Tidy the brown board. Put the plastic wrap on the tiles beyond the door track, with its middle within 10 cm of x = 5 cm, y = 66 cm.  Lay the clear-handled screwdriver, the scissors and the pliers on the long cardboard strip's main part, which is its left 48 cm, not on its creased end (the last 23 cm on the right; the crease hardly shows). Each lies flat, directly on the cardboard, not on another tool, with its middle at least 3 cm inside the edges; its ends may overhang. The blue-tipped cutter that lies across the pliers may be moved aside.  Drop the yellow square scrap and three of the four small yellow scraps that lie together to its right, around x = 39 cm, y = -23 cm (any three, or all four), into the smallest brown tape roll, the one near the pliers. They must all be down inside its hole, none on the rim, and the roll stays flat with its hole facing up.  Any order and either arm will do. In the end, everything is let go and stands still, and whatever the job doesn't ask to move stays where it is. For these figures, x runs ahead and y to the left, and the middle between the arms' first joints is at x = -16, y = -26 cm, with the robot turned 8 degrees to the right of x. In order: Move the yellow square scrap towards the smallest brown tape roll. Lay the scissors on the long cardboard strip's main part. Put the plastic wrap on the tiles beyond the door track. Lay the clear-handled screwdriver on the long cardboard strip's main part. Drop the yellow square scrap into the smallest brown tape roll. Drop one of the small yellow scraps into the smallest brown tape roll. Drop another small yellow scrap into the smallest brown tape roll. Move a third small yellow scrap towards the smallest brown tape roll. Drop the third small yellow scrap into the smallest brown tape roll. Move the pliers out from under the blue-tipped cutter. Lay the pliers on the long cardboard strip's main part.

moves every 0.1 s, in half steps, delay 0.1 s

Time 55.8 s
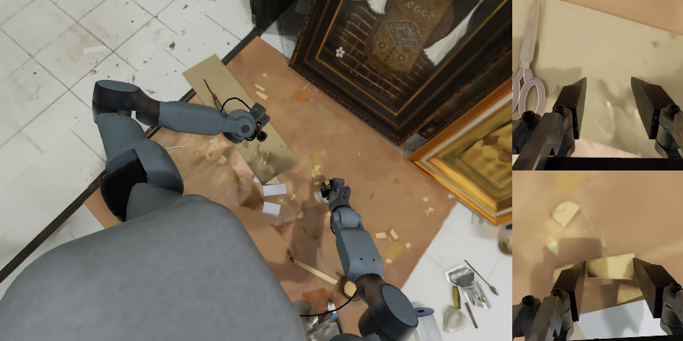C573 R575793324504577564600500494043e570672211 L500768369523593529579500438039e401660340

R502496504
R500496503
R500498503
R502498501
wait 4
R503478490
R503456480
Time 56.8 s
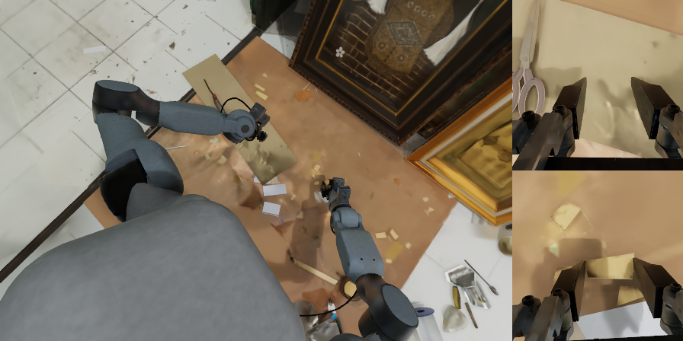C573 R575792324504577564600500494043e571671209 L500768369523593529579500438039e401660340

R511444438500504500490
R508442402
R509460373500504500490e530468365
R506472370502504501490e513474368
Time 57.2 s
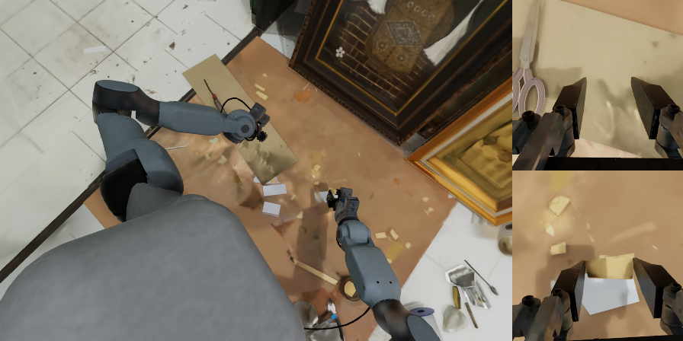C573 R580782309507576564600499491043e578664193 L500768369523593529579500438039e401660340

R500484368502506504490
R504488366500506503490
R505496365
R508500364499504502490
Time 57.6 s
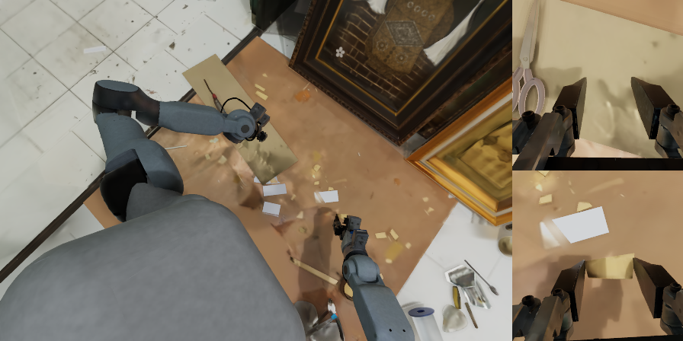C573 R584778283509576565599499487043e579658169 L500768369523593529579500438039e401660340

R511504361497506500490e472472397
R508506362499506502490e465474399
R508508364500506503490
R512510362499506502490
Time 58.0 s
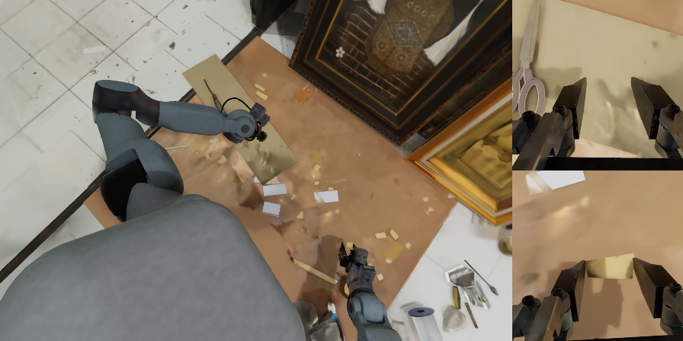C573 R587778255512576564599499483043e574651150 L500768369523593529579500438039e401660340

R512516362499506502490
R512522360498506503490
R513532371496506502490
R514538383496504499490e472500467
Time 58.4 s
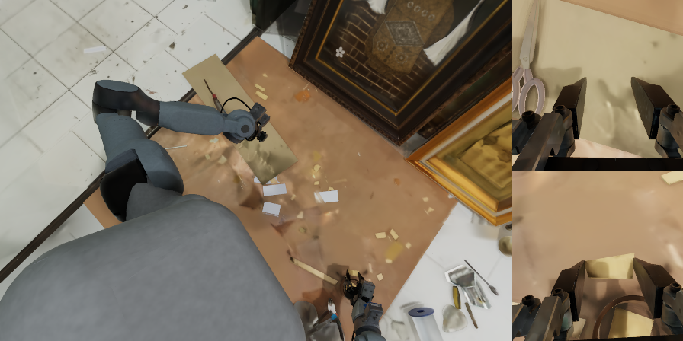C573 R591780229514576564598500479043e569645138 L500768369523593529579500438039e401660340

R503540425e479516485
R503540455
R502522487500502500514
R499510494500502500511
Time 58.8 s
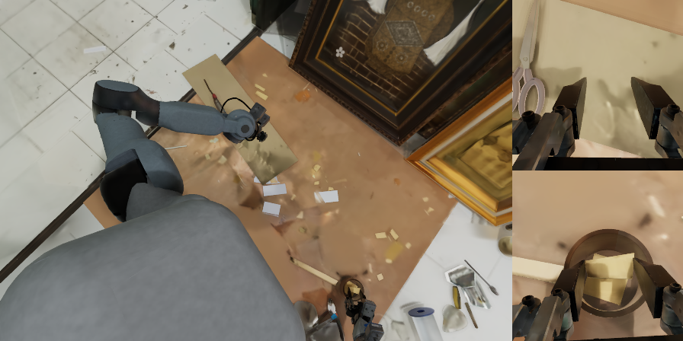C573 R592787216515576563598499478044e566646135 L500768369523593529579500438039e401660340

R500502497500500500508
hold
hold
hold
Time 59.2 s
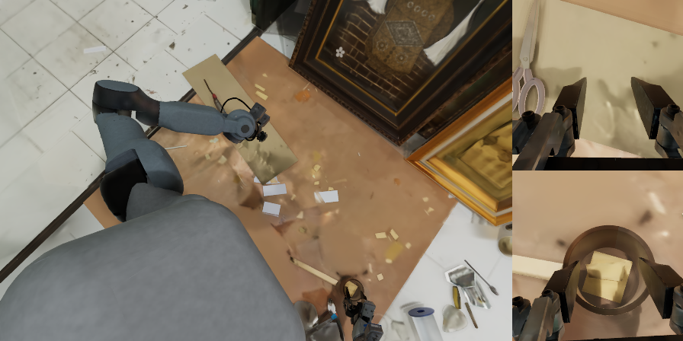C573 R592787215515576563597499478052e566647135 L500768369523593529579500438039e401660340

R495484516
R491468533
R480458585499496502500
R470462622499494502500
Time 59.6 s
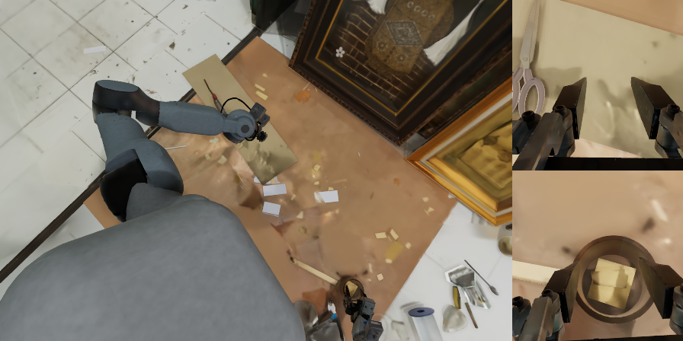C573 R591785219514578561598499478052e567646135 L500768369523593529579500438039e401660340

R463466651502492501495
R459476646500492500495
R461484643499494502493e514550552
R461486643499494502495e510558560
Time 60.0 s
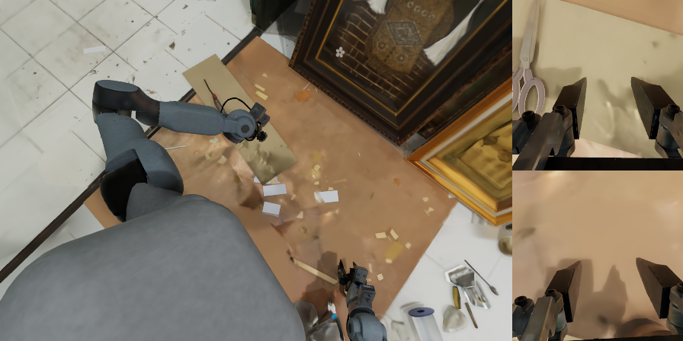C573 R584780245511579560598499482049e571650143 L500768369523593529579500438039e401660340

R464490643500494500494
R461494640499494502500
R467498639497494500495
R473500637498494499500
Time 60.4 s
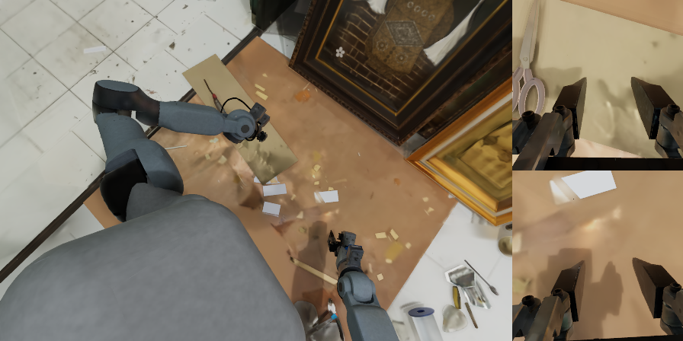C573 R576779273508580559599500487042e573662158 L500768369523593529579500438039e401660340

R472504636497494500495e492558601
R471510633496494499500e486556607
R470518635497496500495
R470528632497496500500
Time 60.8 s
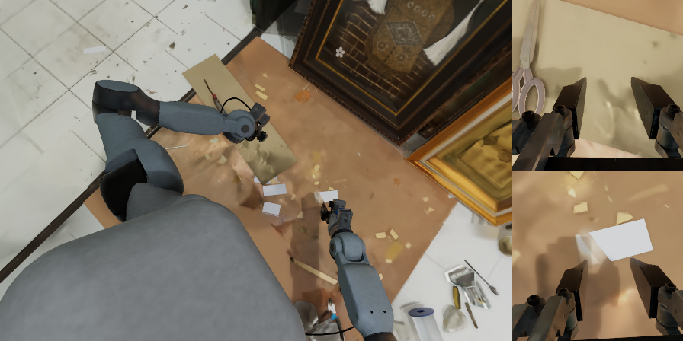C573 R569780301505581558600500491038e572672180 L500768369523593529579500438039e401660340

R480540612496496499495
R485554594
R497556548
R504550515498500499500
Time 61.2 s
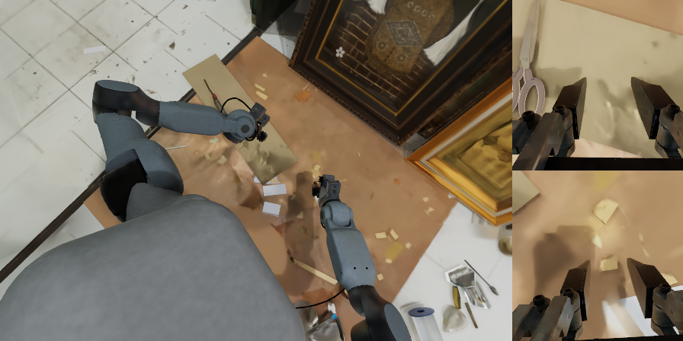C573 R563788324503582557600501494033e566678202 L500768369523593529579500438039e401660340

R506534495
R501514496
hold
hold
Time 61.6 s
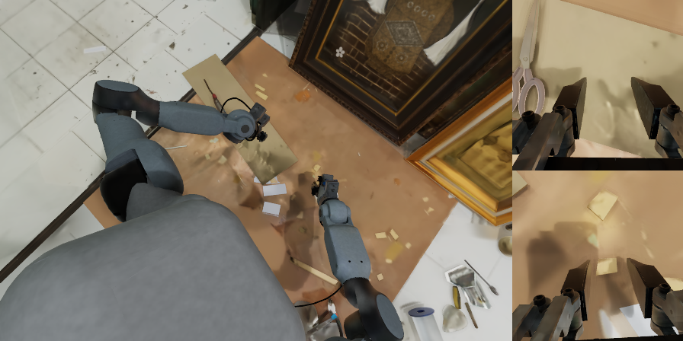C573 R564793324503583556600500494033e564680206 L500768369523593529579500438039e401660340

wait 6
R500512500498502499500
R497524500498506499500
R498528499500508500500
R501528496499506502500
R507520498
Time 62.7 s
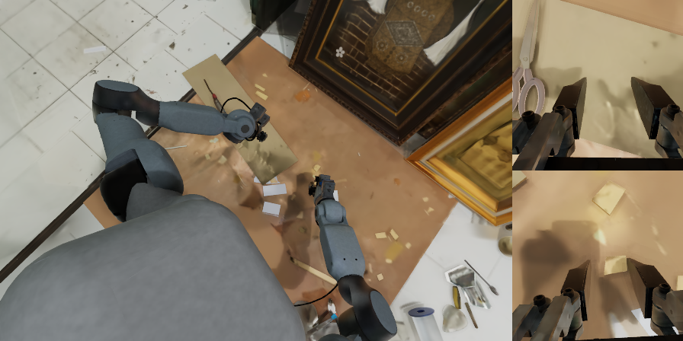C573 R563797324505583556600500491033e561682208 L500768369523593529579500438039e401660340

R506512499
R504508498500502500478
R504506495498502499478
R500506493497500500484
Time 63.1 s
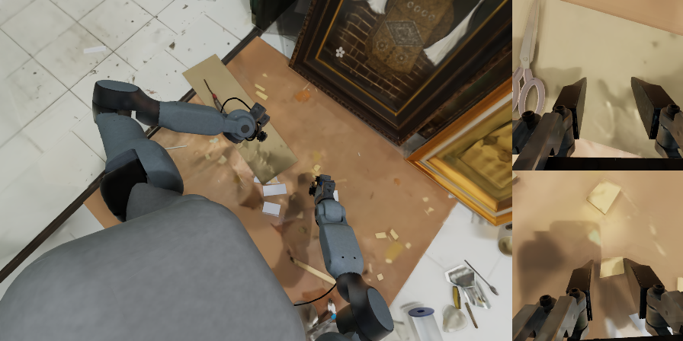C573 R564798325506582556600500490023e560683209 L500768369523593529579500438039e401660340

R500506493497500500493
R500506493497500500493
R502506494498500499493
R502494494
R502482494
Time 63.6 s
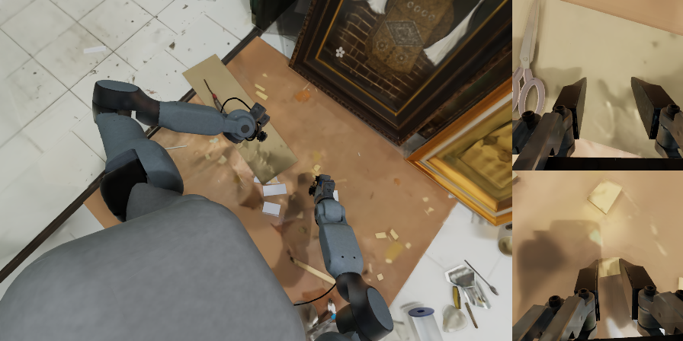C573 R563798325506583556600500490019e560683209 L500768369523593529579500438039e401660340

R501468498
R504458508
R503468512
R503484510
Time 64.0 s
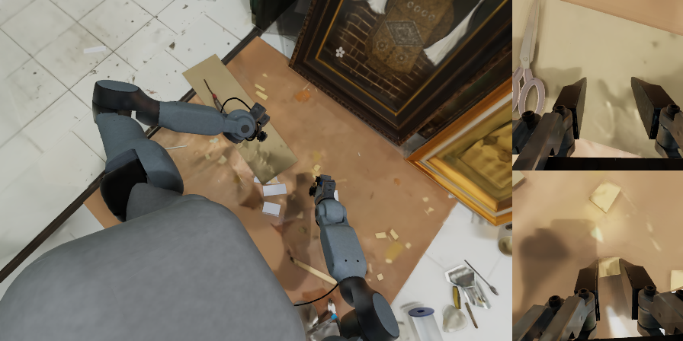C573 R563794324506583555600500491019e562682207 L500768369523593529579500438039e401660340

R504492505
R504494505
R504494505
R505494504
R503496502
hold
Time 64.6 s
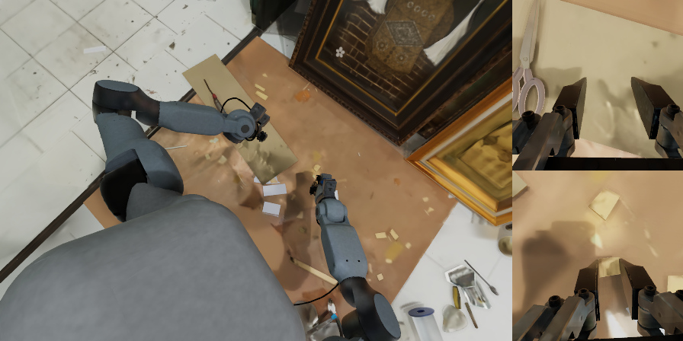C573 R563793325506583555600500490019e563681206 L500768369523593529579500438039e401660340

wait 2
R503478490
R505456479
R516442437502502501490
R523440402502504501490
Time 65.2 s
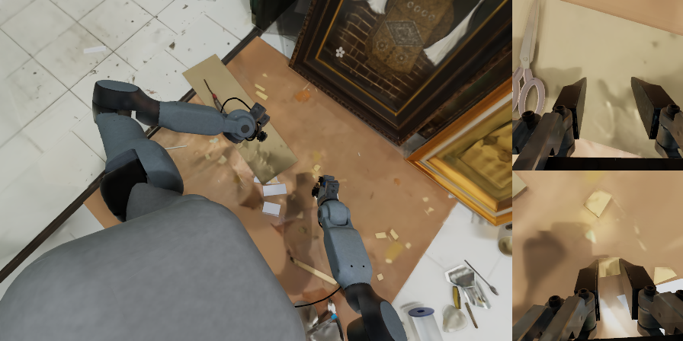C573 R565788320506583555599499490019e566679200 L500768369523593529579500438039e401660340

R528458371
R521470374502502501490
R517482373502502501490
R519490367500504503490
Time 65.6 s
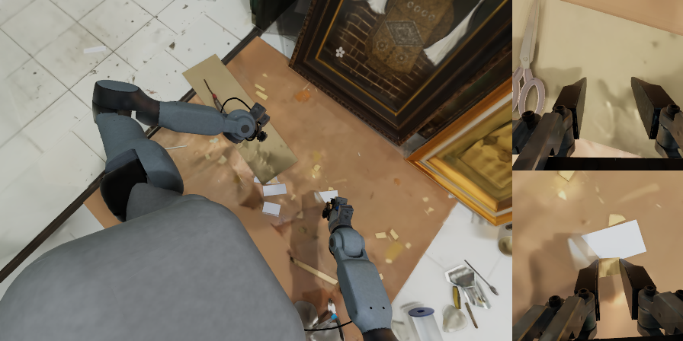C573 R573780296509583555599499486019e572671176 L500768369523593529579500438039e401660340

R518496364
R521500364499502502490
R524504363499504502490
R523504365
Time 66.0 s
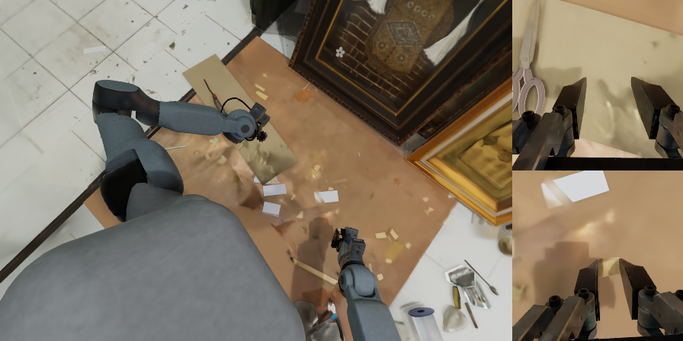C573 R580778269510583555599499483019e571661155 L500768369523593529579500438039e401660340

R524508363499504502490e470456413
R525510362e465458419
R525514362499504502490
R532518362500506500490
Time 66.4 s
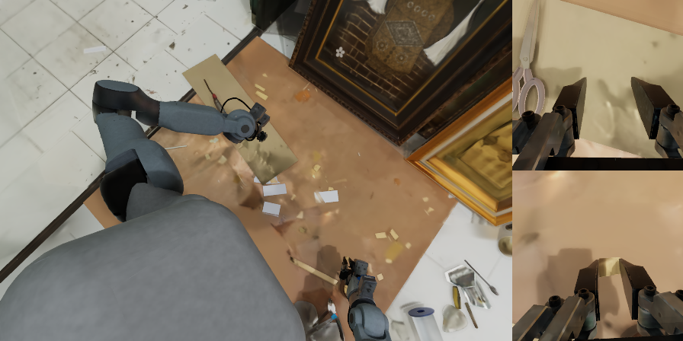C573 R586779242511583555598500481019e566652138 L500768369523593529579500438039e401660340

R529530373
R522540382496504502490
R513542422
R507540453
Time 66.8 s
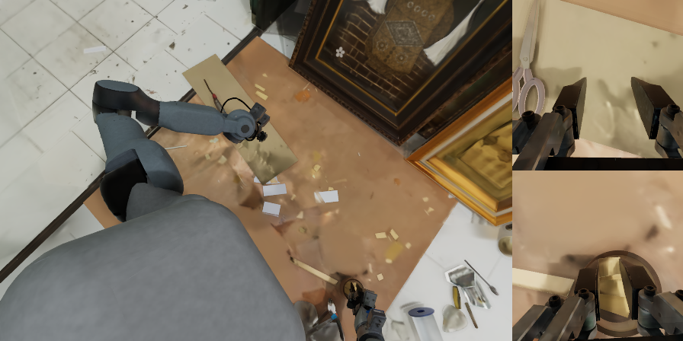C573 R592784219513582555597500477019e563646131 L500768369523593529579500438039e401660340

R496524485500500500514
R493512492500500500511
R495504496499498502509
R497504498
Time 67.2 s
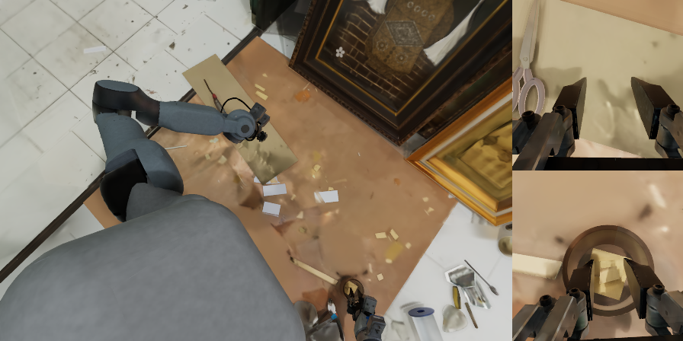C573 R592787216513583555597500477028e563648132 L500768369523593529579500438039e401660340

R497504498
R496504499
R496502499
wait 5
L522504491499502502500
L543508482498502503500
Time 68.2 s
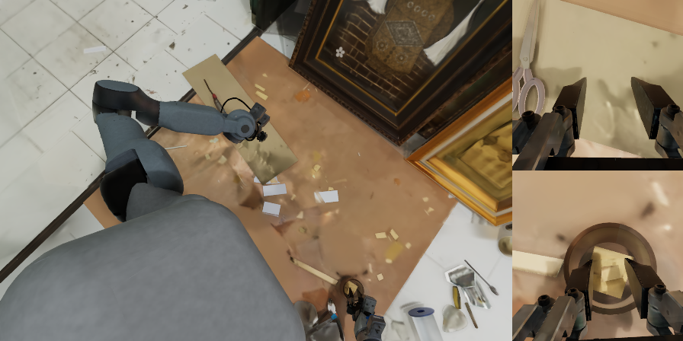C573 R592788215512583555597500478029e563648132 L501768369523593529578500438039e402662339

L585514466494502505500
L612520456492504507500
L630522452491504506500e622566500
L628526455491504506500e630546506
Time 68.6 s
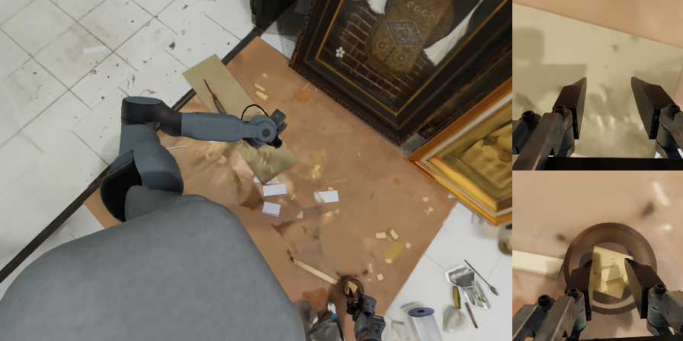C573 R592788215512583555597500478029e563648132 L518772360520595524577500436039e416675336

L626528461492506507500
L622534456492506507500
L619542456494504508500
L617548460493504510500e646506484
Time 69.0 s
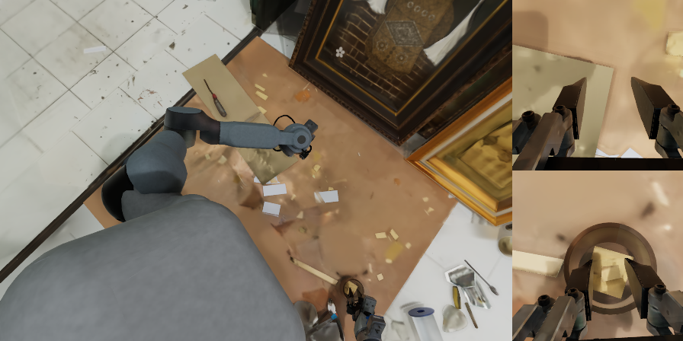C573 R592788215512583555597500478029e563648132 L544778350517597517574499433039e443684334

L598556465494502508500e636490488
L579560484497502508500
L540556493500502507500
L514546501
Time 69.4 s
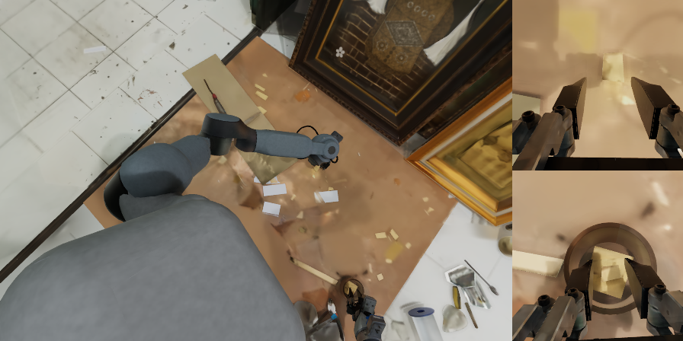C573 R592788215512583555597500478029e563648132 L563789342513598512572499431039e467684330

L500526507e520486507
L498510503e510486513
L500498507
L499500504
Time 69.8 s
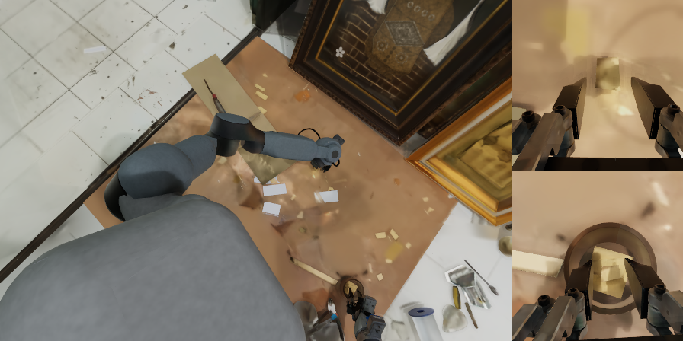C573 R592788215512583555597500478029e563648132 L564793342511599513572500431039e472683329

hold
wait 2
L500510500
L501522498
L500528497
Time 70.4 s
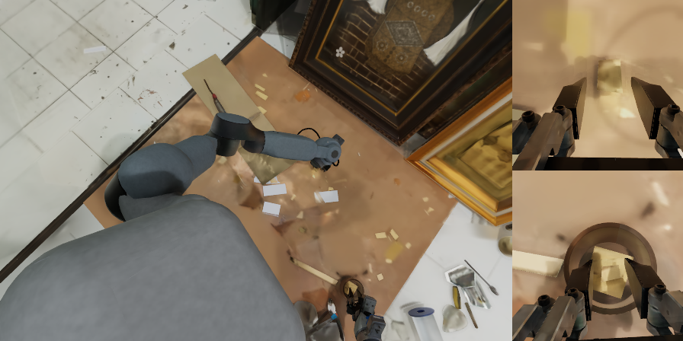C573 R592788215512583555597500478029e563648132 L564794342512599513572500431039e473683329

L498528499e516488505
L499518502e516484512
L497510508
L496506505500500500477
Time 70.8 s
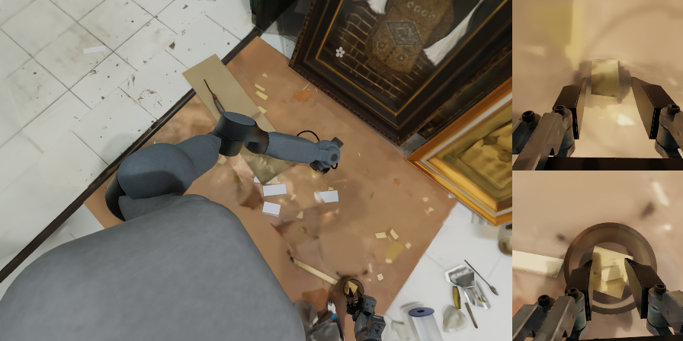C573 R592788215512583555597500478029e563648132 L565798341512599512572500431039e476682329

L496504502500500500477
L493504502502500501483
L493504502499500502494
L493504500499500502494
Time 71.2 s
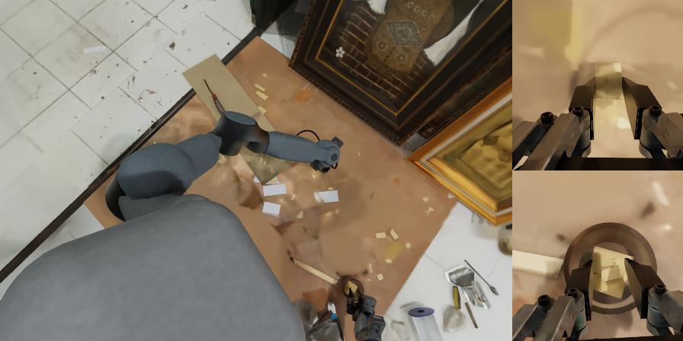C573 R592788215512583554597500478029e563648132 L565798342512598512572500431022e476681329

L494504501502500501494
L494492501502500501504
L496480499
L504468498e494480525
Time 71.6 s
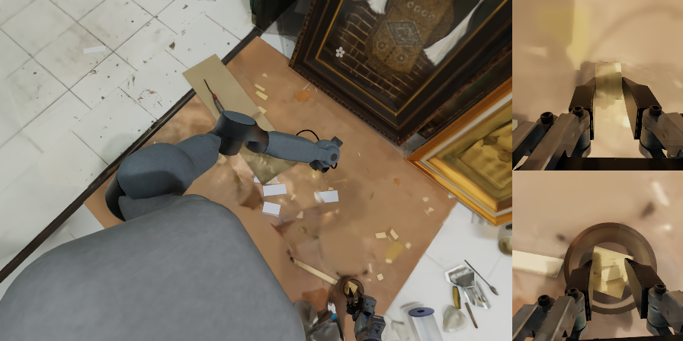C573 R592788215512583554597500478029e563648132 L564798342511598513573501431022e475681330

L512462494e499476529
L512472501
L510486497
L505494496
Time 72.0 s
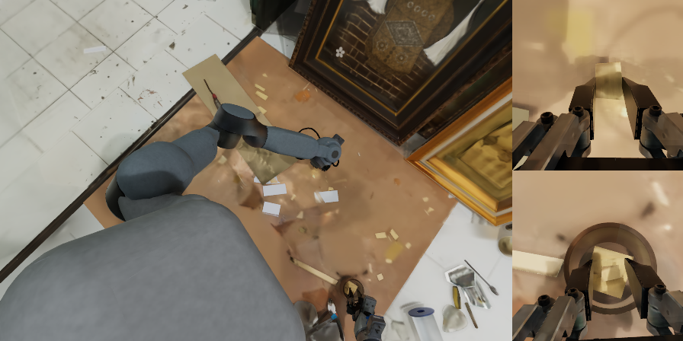C573 R592788215512583554597500478029e563648132 L564793342511599513572501431022e474678334

L504496498
L506496499
L507496498
L505498496
L504498498
L503498500
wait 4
L496494475
L491488451
L484492401
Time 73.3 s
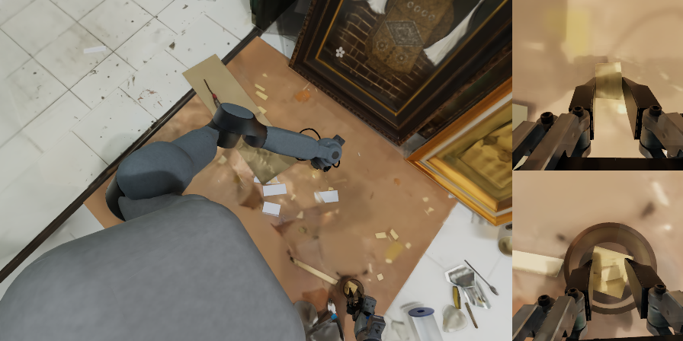C573 R592788215512583554597500478029e563648132 L564792341512598514573501431022e474678334

L476496371
L474502347
L474506344
L475516362
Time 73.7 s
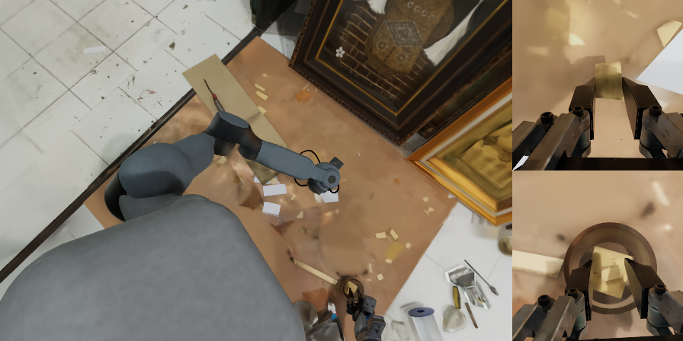C573 R592788215512583554597500478029e563648132 L560791316512598514573501432022e470684329

L476524378
L481532424
L487536458499502502500
L490528493
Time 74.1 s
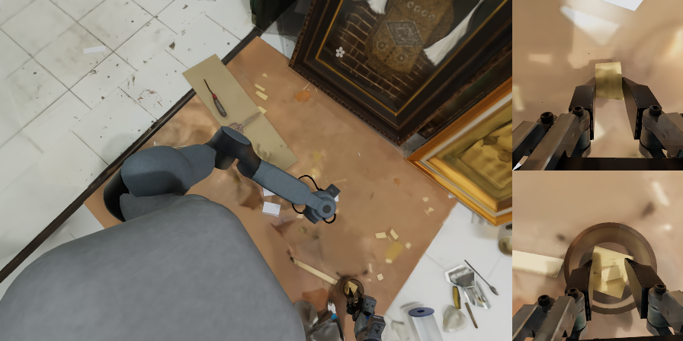C573 R592788215512583554597500478029e563648132 L557795295512598512572500430022e470689321

L493516502
L494508501500500500514
L494506501500500500512
L494504501500500500509
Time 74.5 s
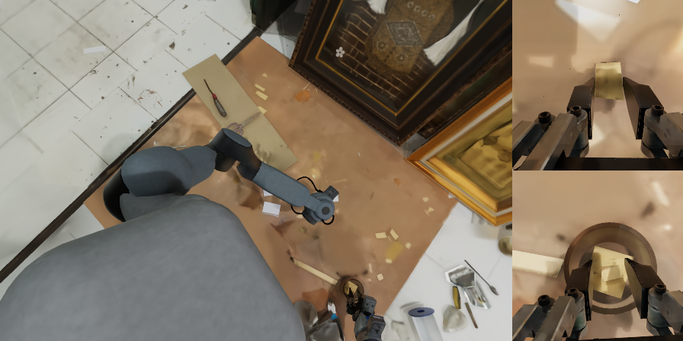C573 R592788215512583554597500478029e563648132 L557797294512598512572500431028e471690320

L496504499
L497504500
L496504499
hold
hold
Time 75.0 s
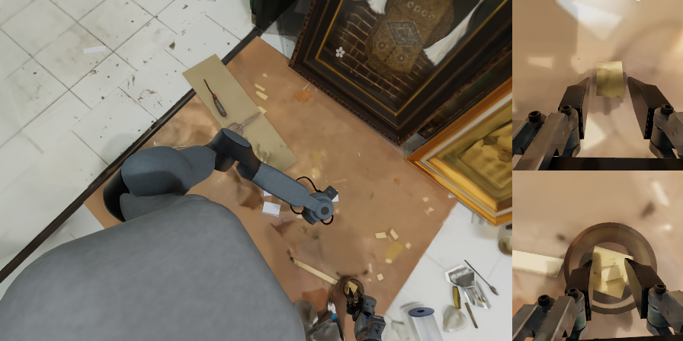C573 R592788215512583554597500478029e563648132 L557798294512598512572499430033e470690320

hold
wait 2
L495480506
L493460510
R494480515498504499500 L478438533501500498500
